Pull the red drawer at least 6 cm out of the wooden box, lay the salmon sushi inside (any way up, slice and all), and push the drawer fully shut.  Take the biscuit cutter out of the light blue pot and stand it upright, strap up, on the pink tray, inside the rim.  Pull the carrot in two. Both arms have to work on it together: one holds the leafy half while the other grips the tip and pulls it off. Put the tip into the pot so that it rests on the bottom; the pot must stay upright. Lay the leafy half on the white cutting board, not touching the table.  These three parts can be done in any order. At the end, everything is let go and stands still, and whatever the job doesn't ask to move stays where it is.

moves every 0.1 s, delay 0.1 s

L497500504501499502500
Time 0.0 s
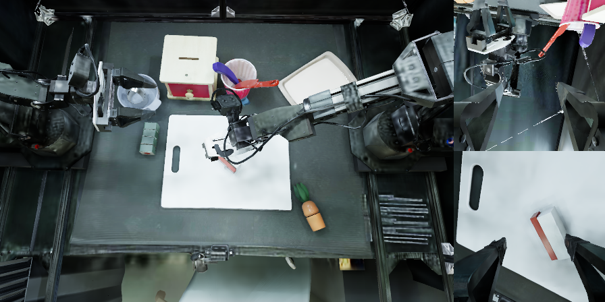C575 R500680296466594506590531530061 L465643317599515504495511599062

R500500499500499500500 L494500507502498504500
R500500498501497499500 L487500517505495508500
R501500499501496497500 L483497523508493509500
R501500498501494496500 L479497529509491510500
R500499497501494497500 L477497530510491510500
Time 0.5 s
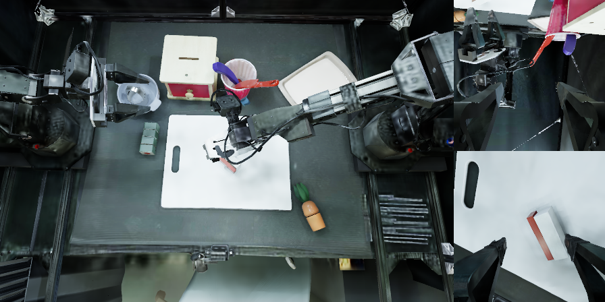C575 R501682296468595505590528534061 L460645322596527510489504599062

R499497497502493497500 L474498529510491509500
R499497496502491496500 L472500527511492509500
R499497496502491496500 L470501522512494509494
R498496496502491496500 L468505518513497510494
R499497495502491496500 L468510510513501511494
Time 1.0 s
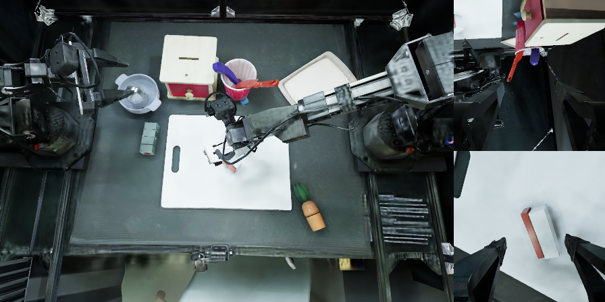C575 R503683295475597505587520545061 L447647333589539525479485597058

R499497494501491496500 L468515506511503512500
R499497494502491496500 L474519500508506513500
R499497493502490496500 L480522497506509513500
R500498493502490495500 L489523495501511513495
R500497492501490496500 L495521497495511512495
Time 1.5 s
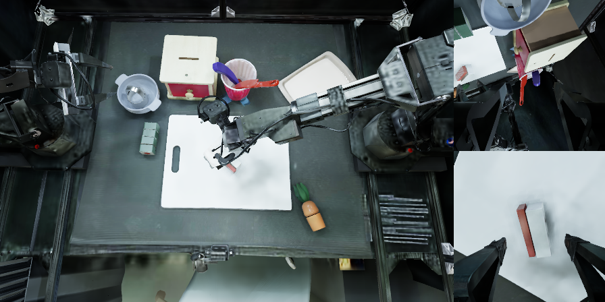C575 R504684295483598505581511557061 L435656335581552526496461592053

R500497492501490496500 L502521498489512510495
R498496491502490496500 L506518502486511508500
R499496491502491496500 L509515507483509504500
R499496492501492497500 L510512510482508502500
R498495493501494499500 L508507510486504500500
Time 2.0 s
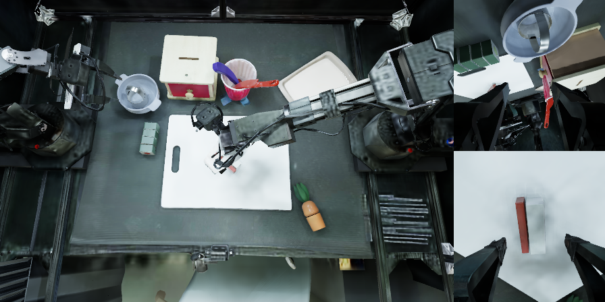C575 R506685294491599506573502568061 L435667335574568501519478596047

R497495494501496500500 L507504510489503497500
R496495494500496500500 L506503509491502496500
R497495494500497501500 L505502510492501496500
R497495494500497501500 L505501509493501497500
R497495494 L505500508494501497500
